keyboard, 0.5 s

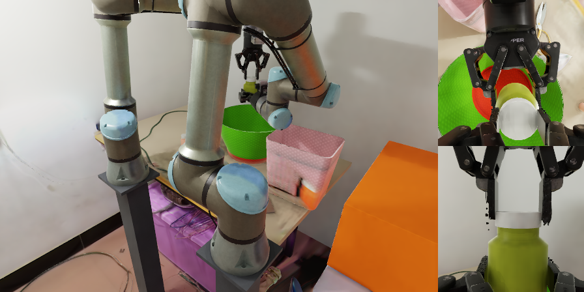R 132 341 1110, -23 0 97, 97 0 23, 61. L 133 276 1104, 0 100 0, -99 0 -16, 45. Camera 670, 0 48 88, 100 0 0

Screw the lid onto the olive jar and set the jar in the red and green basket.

R> x40 L> f5 x41
